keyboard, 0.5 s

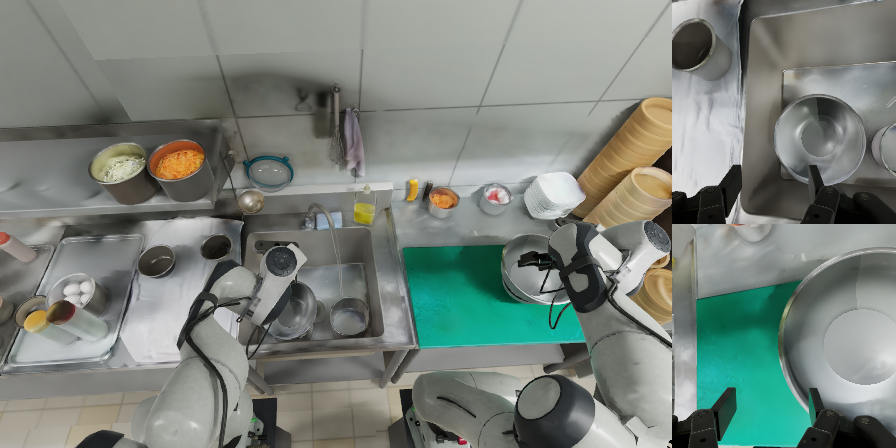R 563 925 473, -19 94 29, 98 22 -5, 64. L -211 1000 457, -24 93 29, 97 22 9, 59. Camera 1540, -1 83 56, 100 1 0

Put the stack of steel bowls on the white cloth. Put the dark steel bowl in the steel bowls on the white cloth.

R> d87 f28 w7 k4 e2 j6 x11 L> d55 f74 w11 k4 q1 j3 x11
